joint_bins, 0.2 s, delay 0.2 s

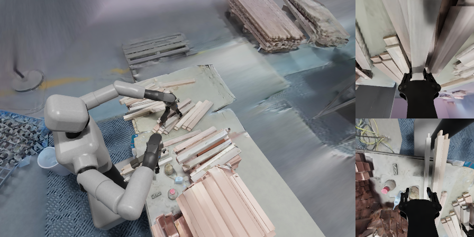R joints 131 50 -134 -115 13 -39 71, 299 -220 142, -14 0 -99, 0 100 0, 61. L joints -92 5 121 -37 11 -34 -55, 639 125 50, 32 10 -94, -27 96 1, 36. Camera 247 -653 1238, 25 51 -82, 89 -45 -1

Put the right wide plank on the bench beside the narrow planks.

128 128 128 128 128 128 128 217 117 143 120 91 125 142 116 0
